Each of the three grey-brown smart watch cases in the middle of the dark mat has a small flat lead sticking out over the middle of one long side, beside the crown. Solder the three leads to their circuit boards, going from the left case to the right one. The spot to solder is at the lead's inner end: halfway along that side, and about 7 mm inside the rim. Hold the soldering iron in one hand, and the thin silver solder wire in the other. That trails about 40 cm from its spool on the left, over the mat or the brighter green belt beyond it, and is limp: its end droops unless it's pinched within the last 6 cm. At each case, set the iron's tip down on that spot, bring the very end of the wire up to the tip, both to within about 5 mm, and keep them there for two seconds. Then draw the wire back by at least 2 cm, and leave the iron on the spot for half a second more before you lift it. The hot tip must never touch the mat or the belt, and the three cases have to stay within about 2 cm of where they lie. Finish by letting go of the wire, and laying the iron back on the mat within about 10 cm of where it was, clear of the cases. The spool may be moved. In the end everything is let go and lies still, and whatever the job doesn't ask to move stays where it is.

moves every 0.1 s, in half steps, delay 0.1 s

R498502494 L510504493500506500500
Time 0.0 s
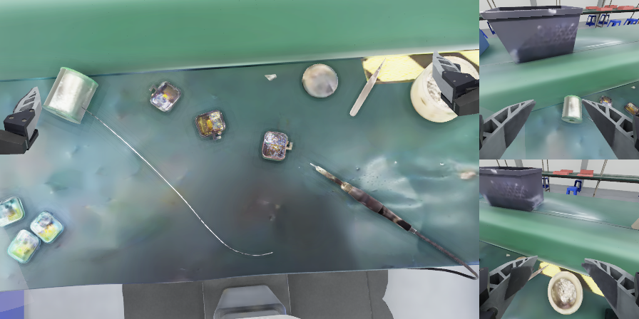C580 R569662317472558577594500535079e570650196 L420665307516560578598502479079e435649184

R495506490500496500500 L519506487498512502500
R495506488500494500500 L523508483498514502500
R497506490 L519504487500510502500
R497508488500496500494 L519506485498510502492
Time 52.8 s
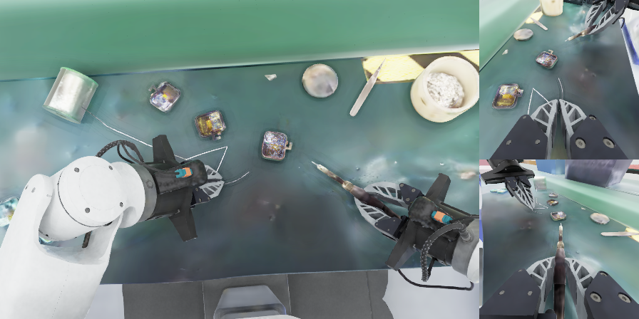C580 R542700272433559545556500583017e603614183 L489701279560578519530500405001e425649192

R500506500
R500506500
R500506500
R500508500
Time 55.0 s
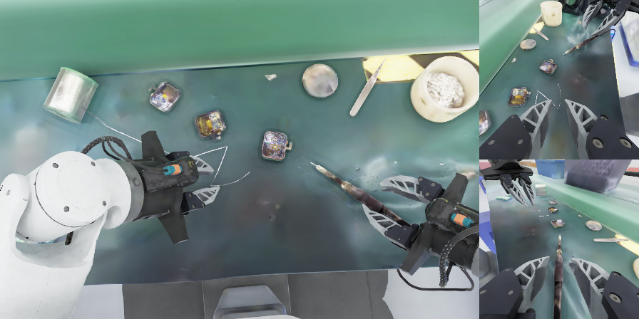C580 R545690271433559546556500583038e603607179 L486689278560578518530499405020e421648192

R513462489e462494460 L488458501e461484514
R506486502 L494488504
hold
hold
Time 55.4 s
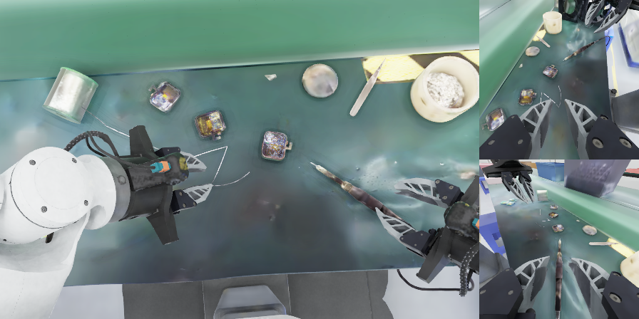C580 R547683269433559545556500583038e599604173 L485682278560578519530500405020e416646194

hold
hold
hold
hold
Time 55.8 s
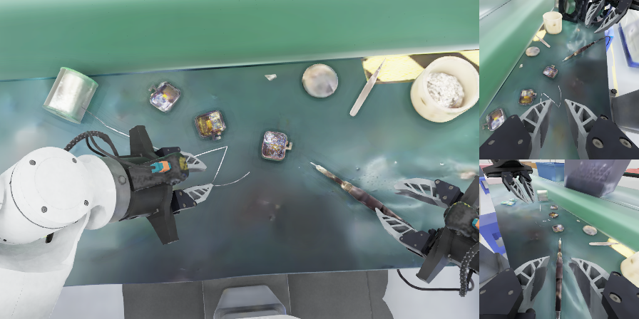C580 R547683269433559545556500583038e599604173 L485682278560578519530500405020e416646194

hold
hold
hold
hold
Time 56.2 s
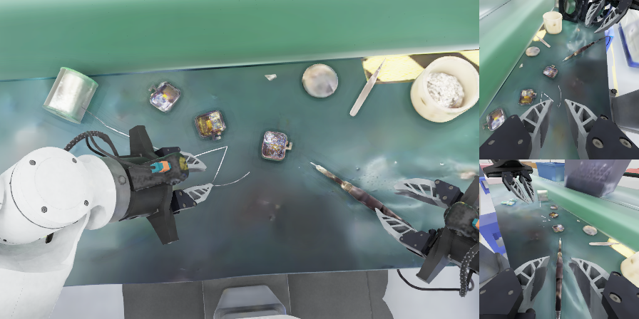C580 R547683269433559545556500583038e599603173 L485682278560578519530500405020e416646194

hold
hold
hold
hold
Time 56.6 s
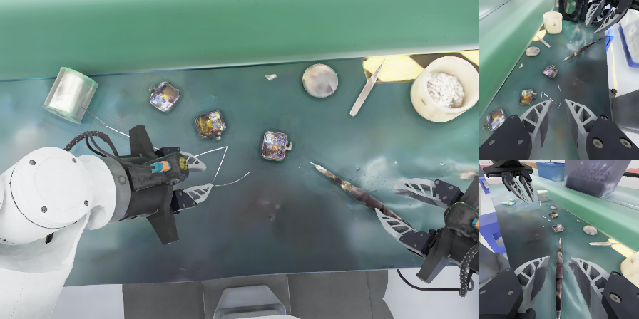C580 R547683269433559545556500583038e599603173 L485682278560578519530500405020e416646194

done
